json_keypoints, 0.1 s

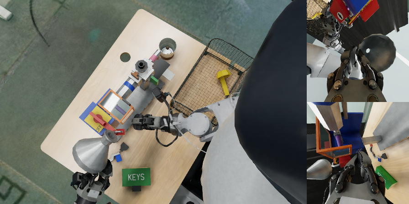R 343 42 186, 85 40 -33, -30 -14 -94, 0. L 332 201 327, 16 -99 0, 76 12 64, 3. Camera 220 101 1107, 11 -17 -98, -84 -54 0
{"right": {"points": [240.7, -6.5, 225.7, 346.1, 43.2, 195.4, 340.1, 40.3, 176.5]}, "left": {"points": [313.1, 319.7, 326.9, 340.9, 202.6, 334.9, 323.1, 199.7, 319.9]}}

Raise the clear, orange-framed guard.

{"right": {"points": [240.5, -6.4, 225.9, 345.9, 43.3, 195.6, 339.9, 40.4, 176.7]}, "left": {"points": [311.6, 319.7, 326.5, 337.8, 202.3, 332.9, 322.6, 199.9, 320.1]}}
